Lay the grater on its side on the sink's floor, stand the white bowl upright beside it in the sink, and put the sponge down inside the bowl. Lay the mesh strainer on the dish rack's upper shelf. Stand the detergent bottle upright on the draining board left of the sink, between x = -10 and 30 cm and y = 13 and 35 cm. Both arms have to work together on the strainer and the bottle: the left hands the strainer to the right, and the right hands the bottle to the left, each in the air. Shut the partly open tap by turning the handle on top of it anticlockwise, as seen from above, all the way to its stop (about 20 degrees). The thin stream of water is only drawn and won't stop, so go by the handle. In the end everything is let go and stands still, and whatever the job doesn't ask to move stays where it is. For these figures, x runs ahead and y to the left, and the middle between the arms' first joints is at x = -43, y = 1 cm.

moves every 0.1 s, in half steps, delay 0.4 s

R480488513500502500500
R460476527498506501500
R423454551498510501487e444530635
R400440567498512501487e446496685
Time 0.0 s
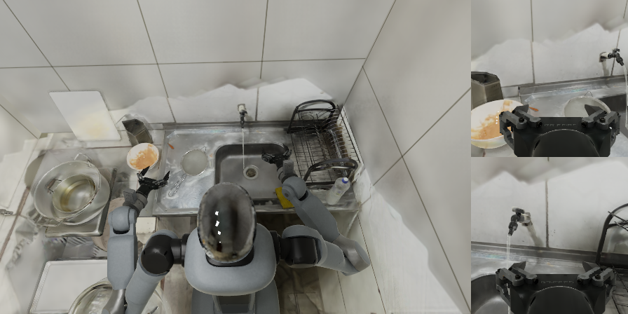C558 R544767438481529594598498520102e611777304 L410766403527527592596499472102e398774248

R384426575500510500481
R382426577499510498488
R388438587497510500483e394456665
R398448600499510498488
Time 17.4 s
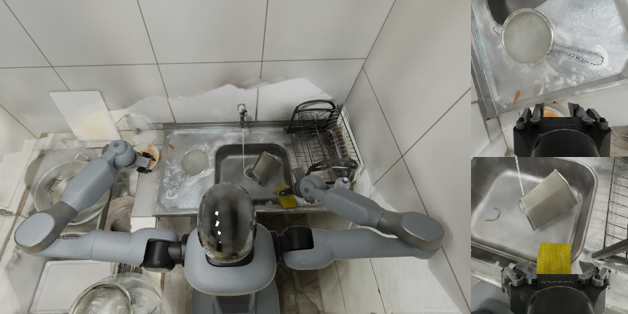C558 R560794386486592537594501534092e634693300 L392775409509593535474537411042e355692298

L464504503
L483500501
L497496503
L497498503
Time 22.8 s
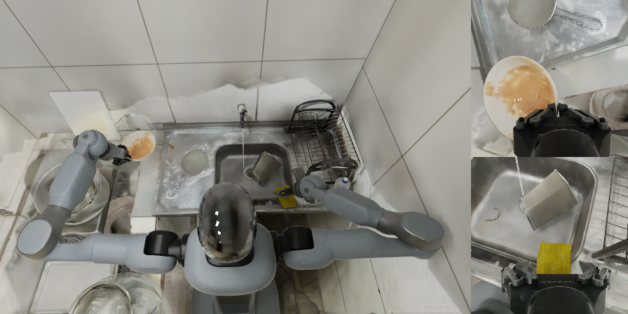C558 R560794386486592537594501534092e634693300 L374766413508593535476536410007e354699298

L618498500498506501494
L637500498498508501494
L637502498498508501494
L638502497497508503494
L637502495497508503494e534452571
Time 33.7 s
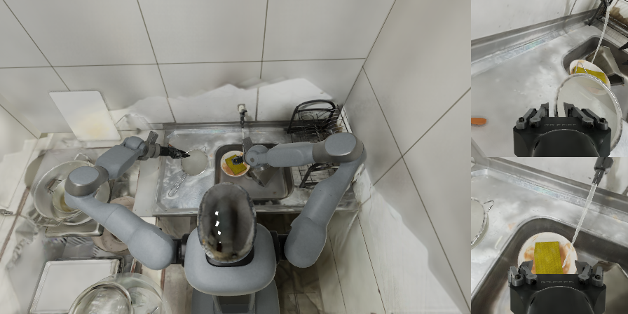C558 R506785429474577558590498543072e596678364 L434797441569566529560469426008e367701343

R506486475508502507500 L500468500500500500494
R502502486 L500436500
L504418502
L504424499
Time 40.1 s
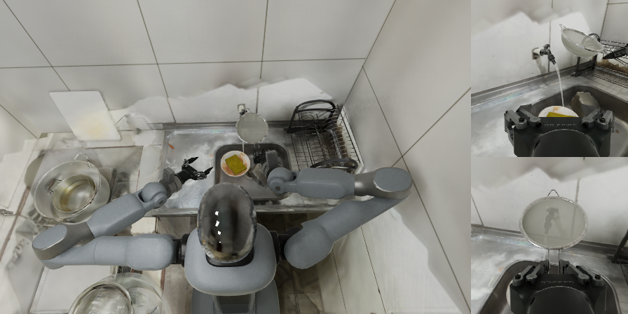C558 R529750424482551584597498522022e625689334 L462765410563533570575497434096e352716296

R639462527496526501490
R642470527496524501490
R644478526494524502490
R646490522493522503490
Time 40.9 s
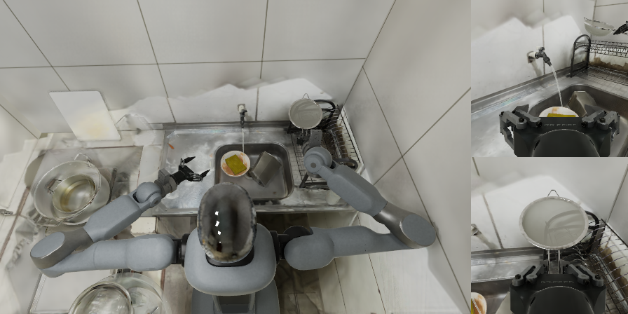C558 R585738434511557581599498488022e636708307 L461764409566532568572500431101e353718291

R513584497
R500558497
R497542497
R499518498498500501523
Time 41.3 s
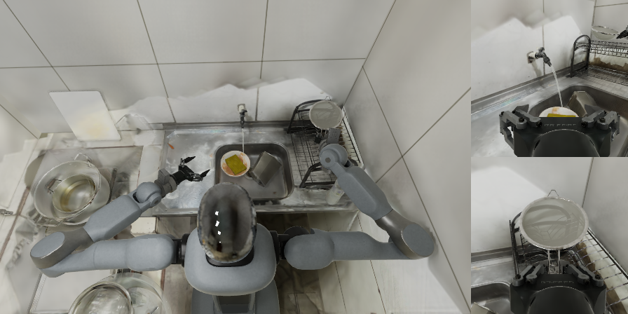C558 R603749436519559578598498478022e637715301 L461764409566532568572500431101e353718291

R497510497498500501523
R499508498497500500520
R500504500500500500506
hold
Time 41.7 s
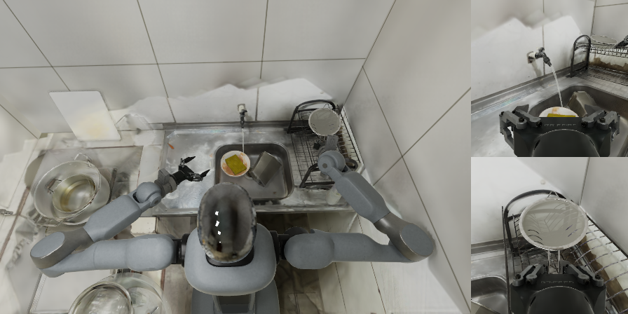C558 R603757436519559578598498478024e637716300 L461764409566532568572500431101e353718291

hold
hold
hold
hold
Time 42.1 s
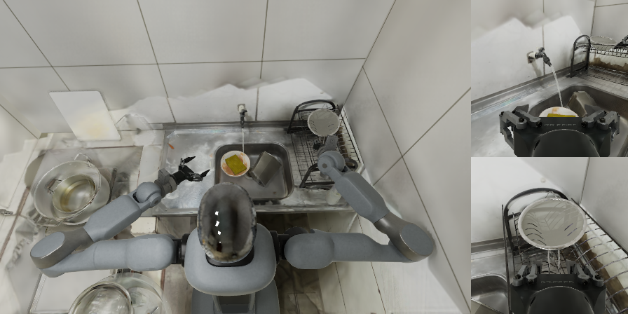C558 R603757436519560578598498478044e637716300 L461764409566532568572500431101e353718291

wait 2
R499476493506496498500
R497452484512494498500
R497412467522490498507
R496386454530484496507
R509404418528482500514
R522434390521482501510e439554326
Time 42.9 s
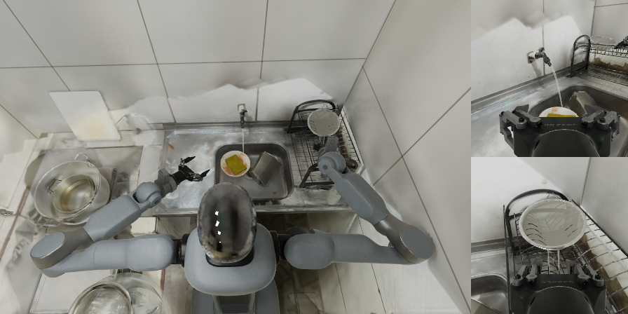C558 R603754434517557580598498480044e636721294 L461764409566532568572500431101e353718291

R538470369516484500517e415508299
R546492363509486498512
R551504362504488499518
R549500366507488499512e367470350
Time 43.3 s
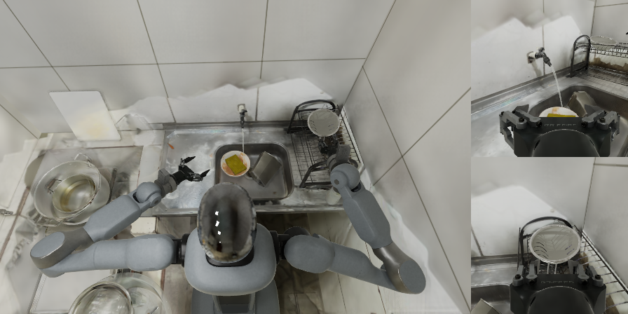C558 R603735420505541591600500495057e628735271 L461764409566532568572500431101e353718291

R553504365508488501517e366436369
R556514362503488500512
R552552386500494500516
R545586412497498500511e429472460
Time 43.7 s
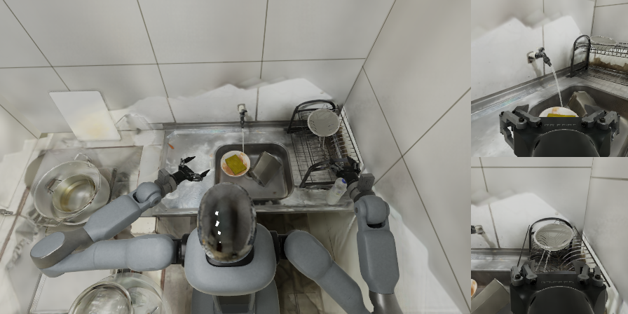C558 R609733393492533594600499509077e606736238 L461764409566532568572500431101e353718291

R521616460491500502510e469474481
R515628493488506502505
R499598508493504501500
R498566510496504501500
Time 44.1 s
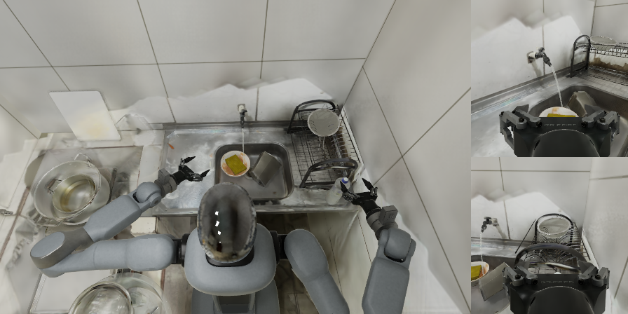C558 R617742370485532594599497517095e587729222 L461764409566532568572500431101e353718291

R499530508
R498508504e507492502
Re506490501
hold
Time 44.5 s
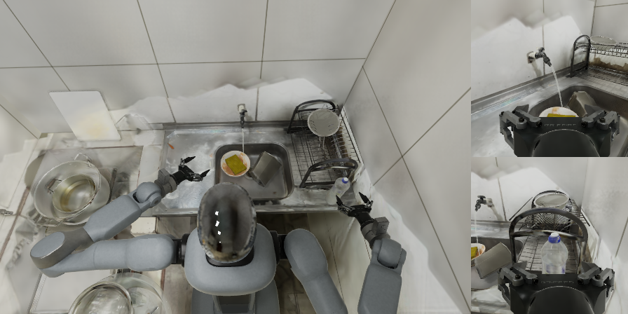C558 R619763370489538592599498513100e585727221 L461764409566532568572500431101e353718291

hold
hold
hold
hold
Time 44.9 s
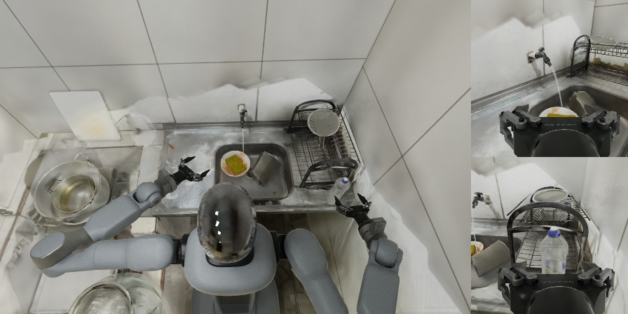C558 R619764370489538592599498513100e586727222 L461764409566532568572500431101e353718291

hold
R498512520
R496524539
R491532556
R493536562
R493532552
R493526539e541504529
R495514519498498501460e523496515
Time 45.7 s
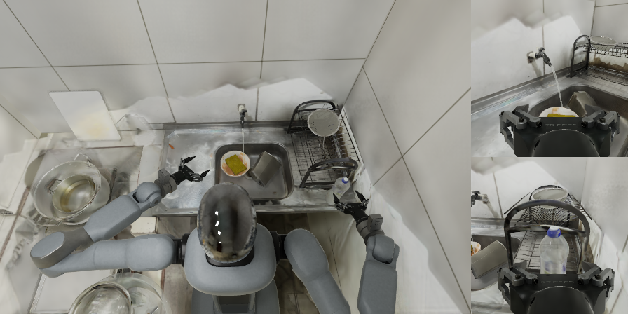C558 R619768377489538592599498512100e591729225 L461764409566532568572500431101e353718291

R497506505498498501460
R502502499500500500460
R502500499500500500474
R500500500500500500485
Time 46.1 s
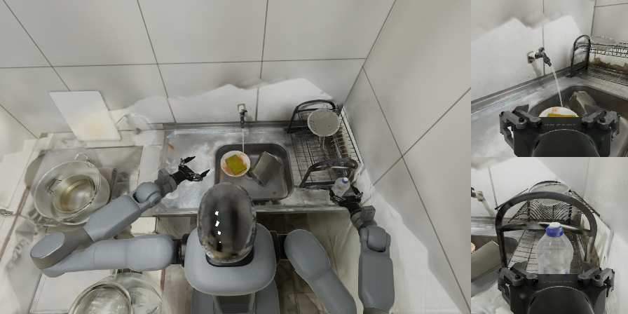C558 R617772385488538592599498513091e599732230 L461764409566532568572500431101e353718291

R502500499500500500485
R502500499500500500485
R502476493
R500452487
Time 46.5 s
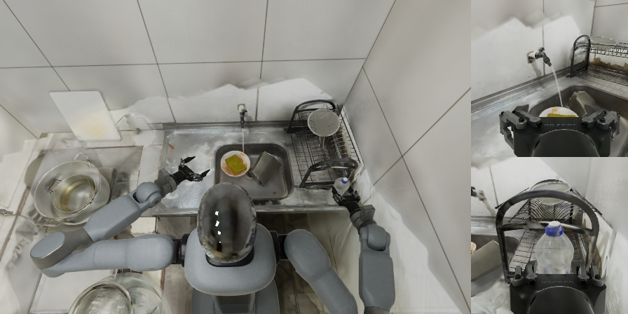C558 R617773385488538592599499513061e599731230 L461764409566532568572500431101e353718291

R500438487
R497440487
R499464493
R499486498e499486496
Re502488499
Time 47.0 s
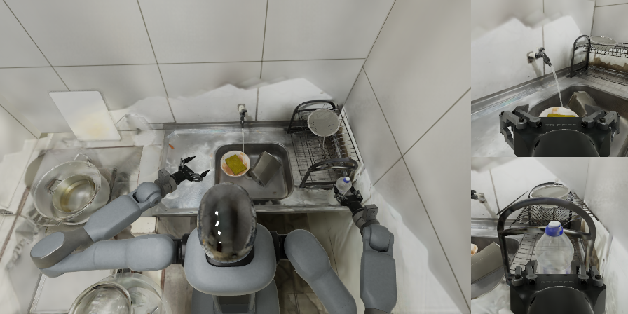C558 R618766383488539591599499513061e598730229 L461764409566532568572500431101e353718291

R498496501
R497494503
R497494503
R498496501
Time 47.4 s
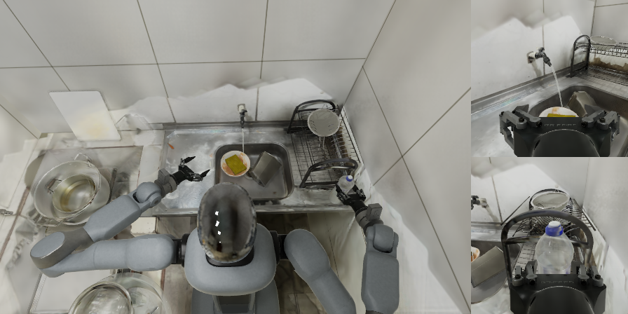C558 R618762382488539591599499513061e596728228 L461764409566532568572500431101e353718291

hold
hold
hold
R473498498500494500490 L507502502
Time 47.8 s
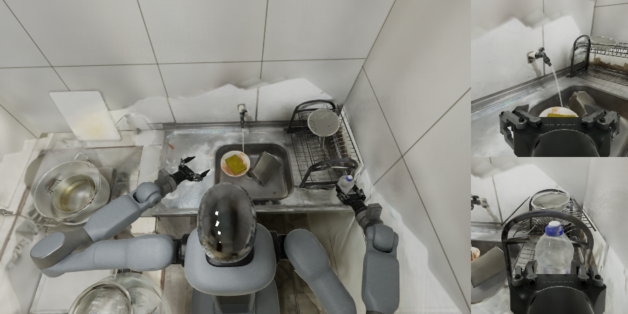C558 R618762382488538592599499513061e597728227 L461764409566532568572500431101e352718292

R445496498500488500490 L514504504
R399492496500476500490 L515506506
R371488493500470500490 L515506506
R356486493500466500490e507466499 L515508509
R353486492500466500490e518462506 L515508509
R349490501498466501490 L515508509
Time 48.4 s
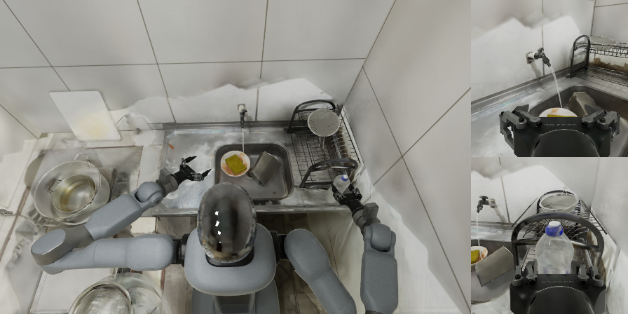C558 R607761382480538590598499522061e597726227 L463765410566532568572500430101e352716295

R348488509500468500490 L518508509
R353492531500472500490 L523510512
R355494547500476500490e607494601 L527512514
R361496563501480502490e624492642 L528512516
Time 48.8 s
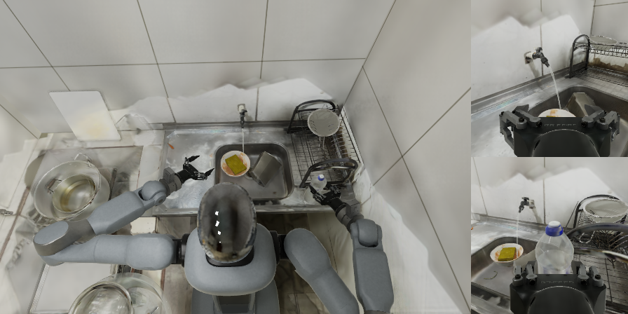C558 R578758381460538583590499544061e602722231 L467766412566531568572500430101e353714302

R365502568498482501490 L528512516
R368502572498484501490 L528512516
R370500574502484499490 L528512516
R372502574500484497490 L523508515e510504538
